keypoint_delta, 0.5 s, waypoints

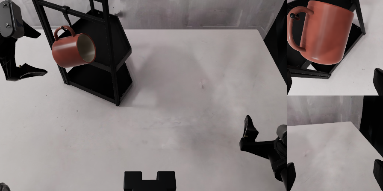R 299 460 277, 14 21 97, 99 -2 -14, 100. L -263 379 433, 52 72 47, 27 38 -88, 100. Camera 638, 0 79 62, 100 0 0

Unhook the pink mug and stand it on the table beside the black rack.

L491501524510493491527488494
